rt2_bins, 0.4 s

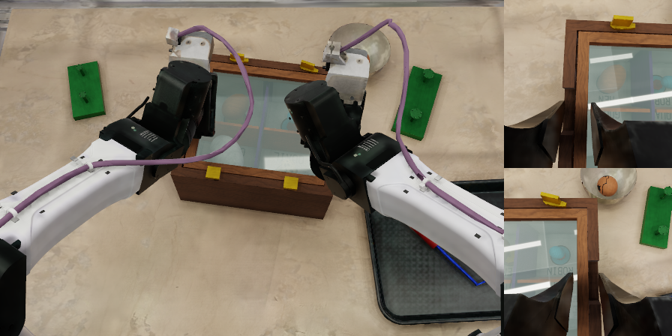R 392 -125 135, 81 -14 -57, -16 -99 1, 32. L 426 94 130, 80 -10 -59, -13 -99 -1, 32. Camera 0 2 855, 40 0 -92, -1 -100 0

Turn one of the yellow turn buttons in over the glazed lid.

0 128 127 128 128 128 128 163 128 128 128 128 128 128 165
